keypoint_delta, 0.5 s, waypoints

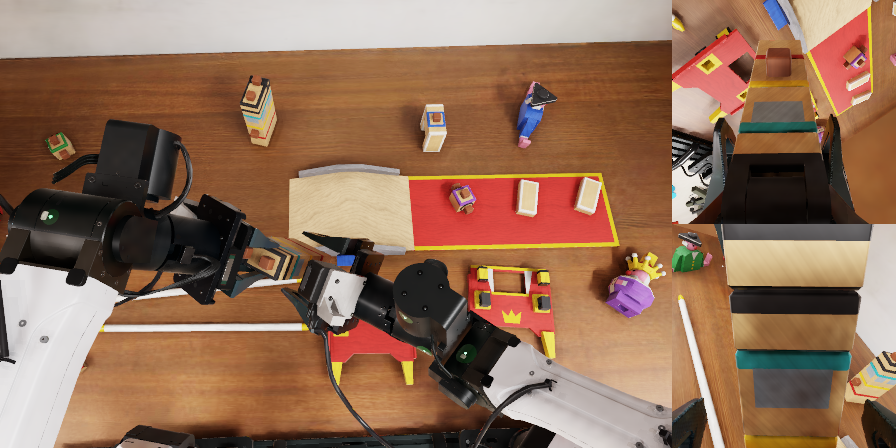R -42 587 174, -84 24 48, 35 -44 83, 76. L -82 537 169, 62 78 13, 36 -43 83, 31. Camera 793, 0 93 36, 100 0 0

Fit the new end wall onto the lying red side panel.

R499501501515481534485518464 L500500500489513474511487526
